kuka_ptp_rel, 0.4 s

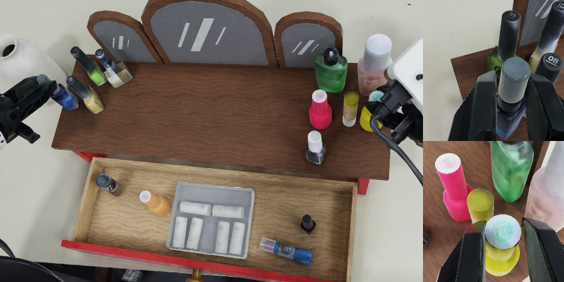R joints -44 -77 5 14 42 39 65, 338 -238 190, 56 62 -56, 74 -67 -1, 17. L joints -40 62 11 -13 -62 63 -11, 371 192 194, 81 -40 -42, -43 -90 2, 14. Camera 95 -189 709, 34 25 -91, 9 -97 -23

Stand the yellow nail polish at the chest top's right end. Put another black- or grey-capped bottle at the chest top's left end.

R: PTP_REL {A1 -1.11, A2 2.34, A3 2.03, A4 3.89, A5 -2.15, A6 -3.26, A7 0.73}
R: GRIP(0.0)
L: PTP_REL {A1 -0.10, A2 -1.89, A3 -2.21, A4 1.50, A5 2.15, A6 -1.91, A7 1.63}
L: GRIP(0.0)
